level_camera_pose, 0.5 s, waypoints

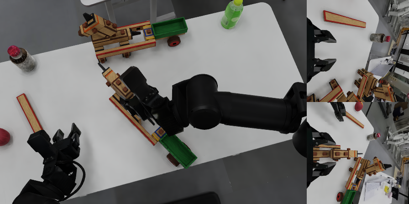R -67 821 263, -49 72 50, 71 0 70, 49. L -288 957 176, -12 61 78, 91 -25 34, 49. Camera 1045, 0 96 28, 100 0 0
R483705316451572550571500570049 L428739294488561578591475534049

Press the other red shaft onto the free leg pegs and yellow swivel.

R483705316451572550571500570050 L396749296463571560585499552049
